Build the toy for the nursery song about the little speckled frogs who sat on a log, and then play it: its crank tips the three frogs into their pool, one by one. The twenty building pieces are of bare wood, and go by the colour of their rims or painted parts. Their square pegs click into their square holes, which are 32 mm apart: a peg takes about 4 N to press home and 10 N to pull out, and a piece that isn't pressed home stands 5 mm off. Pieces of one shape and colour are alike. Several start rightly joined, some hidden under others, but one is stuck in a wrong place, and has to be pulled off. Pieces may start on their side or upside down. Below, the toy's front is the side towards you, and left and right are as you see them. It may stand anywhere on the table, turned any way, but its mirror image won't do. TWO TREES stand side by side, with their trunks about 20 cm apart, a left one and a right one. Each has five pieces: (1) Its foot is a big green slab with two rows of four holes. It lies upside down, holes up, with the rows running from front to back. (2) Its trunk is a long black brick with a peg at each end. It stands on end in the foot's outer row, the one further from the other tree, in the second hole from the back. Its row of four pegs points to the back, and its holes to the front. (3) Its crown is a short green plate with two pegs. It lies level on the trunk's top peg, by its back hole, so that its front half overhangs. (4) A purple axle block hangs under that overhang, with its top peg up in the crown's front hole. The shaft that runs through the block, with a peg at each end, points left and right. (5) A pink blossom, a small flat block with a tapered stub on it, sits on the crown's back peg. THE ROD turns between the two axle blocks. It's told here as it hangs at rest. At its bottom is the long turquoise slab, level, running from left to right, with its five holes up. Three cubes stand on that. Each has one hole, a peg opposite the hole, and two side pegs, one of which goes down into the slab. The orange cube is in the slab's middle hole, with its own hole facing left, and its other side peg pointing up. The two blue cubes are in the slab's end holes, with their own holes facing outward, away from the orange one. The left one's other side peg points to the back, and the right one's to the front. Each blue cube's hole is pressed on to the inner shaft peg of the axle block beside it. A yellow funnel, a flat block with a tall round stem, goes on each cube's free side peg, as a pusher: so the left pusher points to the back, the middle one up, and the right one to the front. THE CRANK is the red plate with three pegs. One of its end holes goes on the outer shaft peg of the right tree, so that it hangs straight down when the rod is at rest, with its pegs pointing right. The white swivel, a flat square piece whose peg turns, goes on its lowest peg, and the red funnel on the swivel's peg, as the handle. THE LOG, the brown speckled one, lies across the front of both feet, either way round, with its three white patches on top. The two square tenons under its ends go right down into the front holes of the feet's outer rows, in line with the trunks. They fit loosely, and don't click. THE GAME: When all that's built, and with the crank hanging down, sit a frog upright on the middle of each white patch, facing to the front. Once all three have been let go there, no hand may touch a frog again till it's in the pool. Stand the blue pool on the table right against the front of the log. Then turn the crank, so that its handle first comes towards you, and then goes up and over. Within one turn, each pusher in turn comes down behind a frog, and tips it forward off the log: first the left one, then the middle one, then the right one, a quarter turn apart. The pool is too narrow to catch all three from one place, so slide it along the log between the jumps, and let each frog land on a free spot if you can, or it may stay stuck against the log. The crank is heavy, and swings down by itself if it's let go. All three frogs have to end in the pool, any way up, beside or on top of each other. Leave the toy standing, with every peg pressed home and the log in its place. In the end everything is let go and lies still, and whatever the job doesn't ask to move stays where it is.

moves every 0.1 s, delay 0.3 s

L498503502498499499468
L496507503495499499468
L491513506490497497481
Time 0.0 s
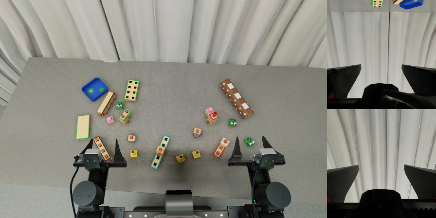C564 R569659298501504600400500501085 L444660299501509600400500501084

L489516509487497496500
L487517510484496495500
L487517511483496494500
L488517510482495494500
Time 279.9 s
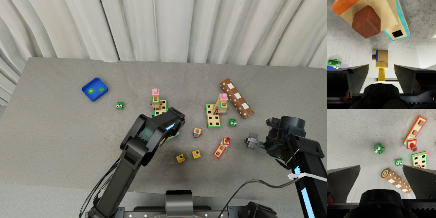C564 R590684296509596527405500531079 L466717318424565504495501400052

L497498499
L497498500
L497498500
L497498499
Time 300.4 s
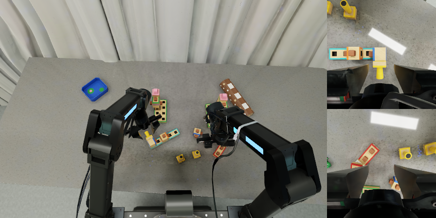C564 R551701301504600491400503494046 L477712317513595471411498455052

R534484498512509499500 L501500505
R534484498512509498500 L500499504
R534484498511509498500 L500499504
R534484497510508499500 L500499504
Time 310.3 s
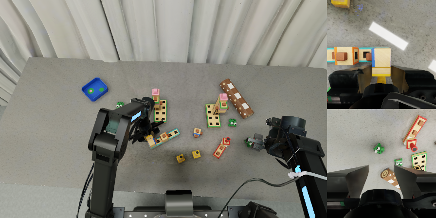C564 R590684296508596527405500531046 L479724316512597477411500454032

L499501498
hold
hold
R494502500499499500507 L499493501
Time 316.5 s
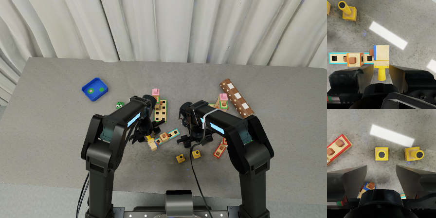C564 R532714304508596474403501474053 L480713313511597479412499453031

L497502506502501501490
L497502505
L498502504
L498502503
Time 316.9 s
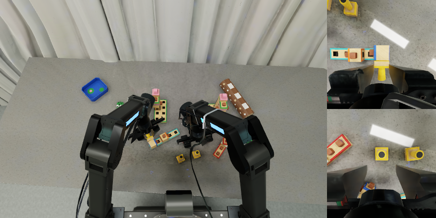C564 R532714304508596474403501474053 L479713316511598481412501452031

L499502502
L499502502
L499502502
L499502502
L499502502
L499502501
L499502501
L499501501
L499501501
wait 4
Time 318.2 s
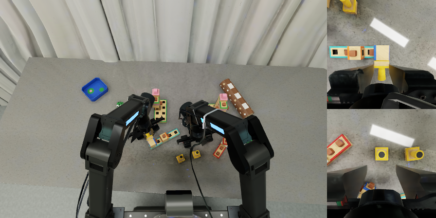C564 R532714304508596474403501474053 L479713317510598482412501453031

hold
L499501500
L499501501501499500490
L499502501
hold
L500501500
L500501500
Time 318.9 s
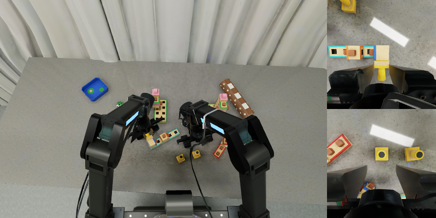C564 R532714304508596474403501474053 L478714317510598482412501453031

L500502500
L500503500
L500503500
L500503500
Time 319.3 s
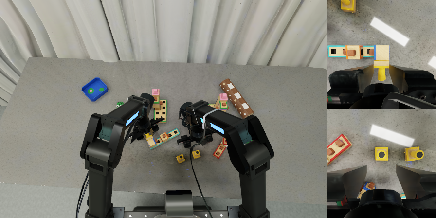C564 R532714304508596474403501474053 L478715317510598483412501453031

L500503500
L500503500
L500503500
L501502500
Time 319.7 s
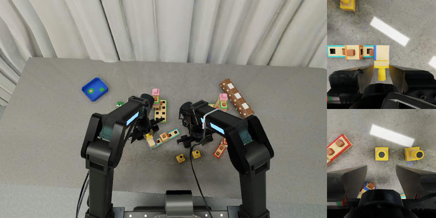C564 R532714304508596474403501474053 L478716317510598483412501453031

hold
hold
hold
hold
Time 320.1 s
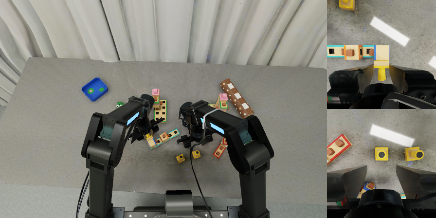C564 R532714304508596474403501474053 L478716317510598483412501453031

L500500500500500500514
L500500500500500500514
L500500500500500500511
hold
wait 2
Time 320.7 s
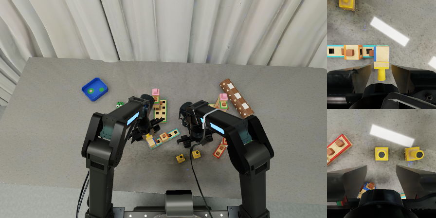C564 R532714304508596474403501474053 L478717317510598483412501452042

hold
L500498500
L500495500
L501492498
L502490496
L503493492
L505497490
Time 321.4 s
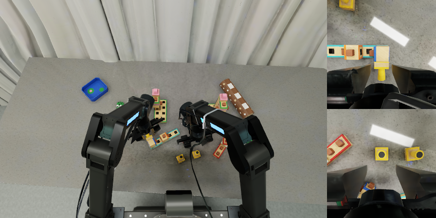C564 R532714304508596474403501474053 L478716317510598483412501452043

L505499491
L504499495
L504499496
L504499495
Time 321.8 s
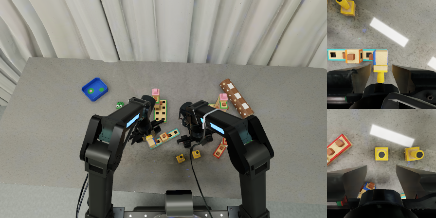C564 R532714304508596474403501474053 L479714314510598483412500453043

L505499494
L504498495
L503498498
L502498499
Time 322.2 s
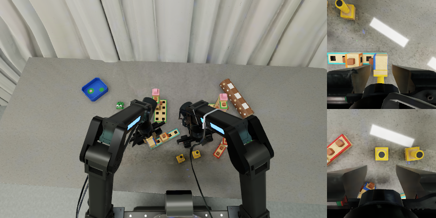C564 R532714304508596474403501474053 L480715312510598483412500452043

L502499499
L502499499
L502498500
L502498500
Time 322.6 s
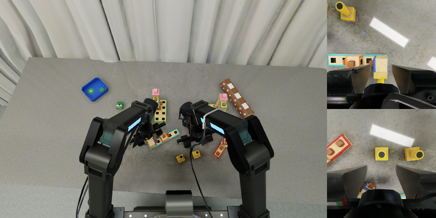C564 R532714304508596474403501474053 L481714311510598483412500452043

L502498500
L501498500
L501498500
hold
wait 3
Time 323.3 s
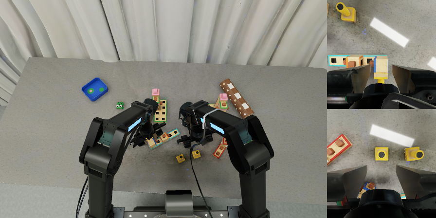C564 R532714304508596474403501474053 L481714311510598483412501452043

hold
hold
L500500500500500500463
L500500500500500500463
L500500500500500500476
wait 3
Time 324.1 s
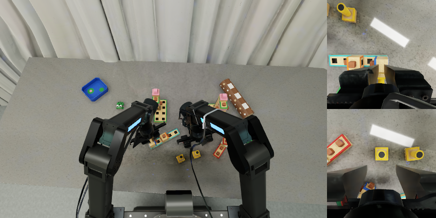C564 R532714304508596474403501474053 L481714311510598483412501452007

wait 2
L501502500
L501504499
L501506499
L500507499
L500507499
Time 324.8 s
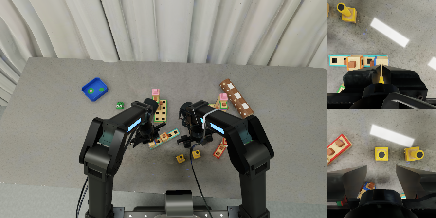C564 R532714304508596474403501474053 L481714311510598483412501452002

L499507500500500501500
L500507500
L500507500
L498509499
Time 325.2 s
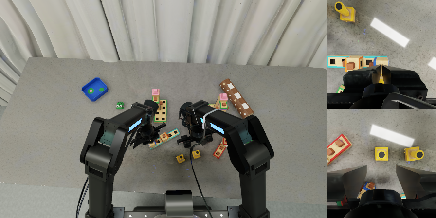C564 R532714304508596474403501474053 L481716311510598483412501452002

L497510499500501502500
L496510499
L495509499500501503500
L495510499500501504500
